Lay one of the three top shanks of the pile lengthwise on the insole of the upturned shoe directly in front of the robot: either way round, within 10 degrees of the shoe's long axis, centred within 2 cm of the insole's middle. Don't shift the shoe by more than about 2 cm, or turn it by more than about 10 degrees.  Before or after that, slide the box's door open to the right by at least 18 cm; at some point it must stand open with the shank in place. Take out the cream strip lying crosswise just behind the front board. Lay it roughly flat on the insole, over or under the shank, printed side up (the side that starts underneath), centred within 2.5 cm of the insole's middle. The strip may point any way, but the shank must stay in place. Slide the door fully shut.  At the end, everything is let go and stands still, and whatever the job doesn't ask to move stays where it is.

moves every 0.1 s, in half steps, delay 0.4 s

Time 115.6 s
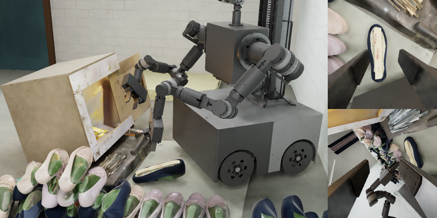C520 R461663719489545411556576532050e522645825 L488695655484596522489476596049e558629608

R542498666537496515500e556474563
R540494644534494512500e546472550
R535492617530496511500e534476540
R527492584523498508500e526482528
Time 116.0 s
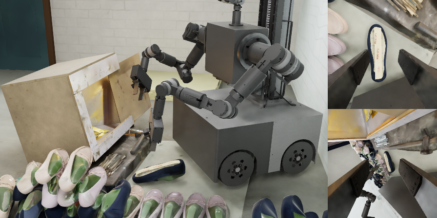C520 R468665760485565426543572554050e535642842 L488695655484596522489476596049e558629608

R517496548514498503500e514488516
R507500517e502494505
hold
hold
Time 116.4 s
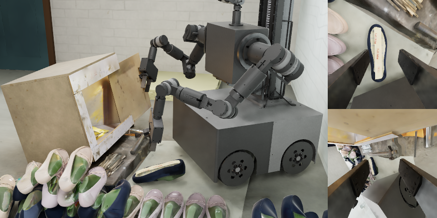C520 R476663786481578441535562570050e543638851 L488695655484596522489476596049e558629608

hold
hold
R495504530512498502500e497492508
R487514606542496507500e488468528
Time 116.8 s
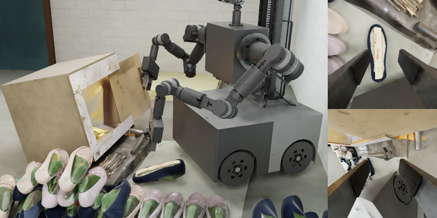C520 R477663789481580443535560572050e544635854 L488695655484596522489476596049e558629608

R481506689572496511500e484444545
R481476729585498512500e484430550
R489450713578502507500e486432544
R499452640550504503500e491452526
R501478551519502500500e497482509
R499496508
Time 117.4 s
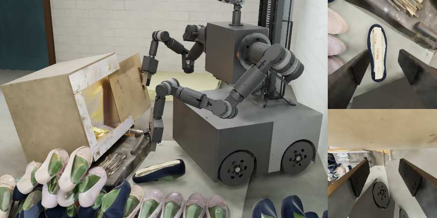C520 R474663825477596485530522593050e542628859 L488695655484596522489476596049e558629608

hold
hold
hold
R492508499501500503500
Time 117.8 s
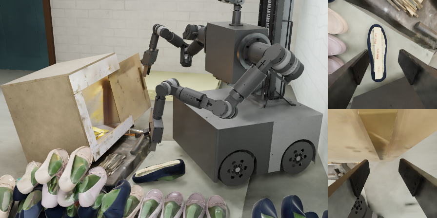C520 R473657842475597507531500595050e541620864 L488695655484596522489476596049e558629608

R482516498502502507500
R479518499501502509500
R479520499502500507500
R484516498502500505500
R490508488501500503483
